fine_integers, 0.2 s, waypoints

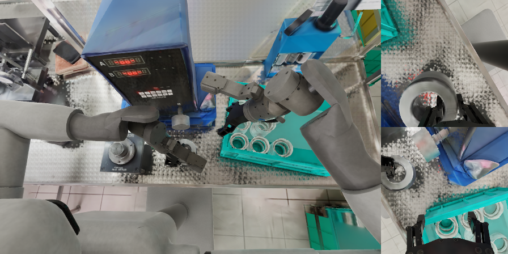R 345 -259 213, 18 37 -91, 90 -44 0, 71. L 248 -107 86, -14 -20 -97, -87 49 3, 23. Camera 140 -199 735, 33 8 -94, 1 -100 -9
34498,-25878,21254,-24406,-15137,-5184,7107,24790,-10668,8627,14820,-25081,1439,2313

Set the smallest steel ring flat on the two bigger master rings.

34499,-25876,21239,-24413,-15136,-5181,7226,23752,-7281,13651,14724,-25269,1883,0
